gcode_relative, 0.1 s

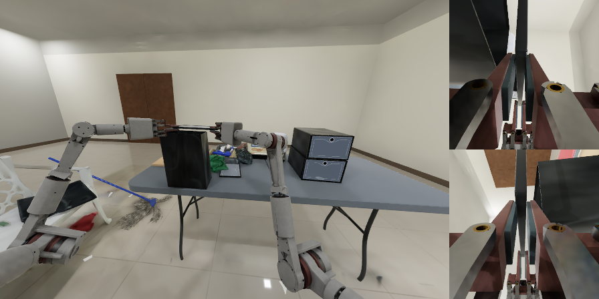R 768 66 332, 83 55 -3, -6 3 -100, 8. L 787 250 336, 69 -72 -6, 6 -3 100, 8. Base. Camera 98 1 433, 96 1 -28, 2 -100 1

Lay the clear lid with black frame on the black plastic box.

T1 G91 G1 X0.7 Y4.2 Z-0.2 A0.0 B0.0 C0.0 S0.0
T2 G91 G1 X0.8 Y4.2 Z0.3 A0.0 B0.0 C0.0 S0.0
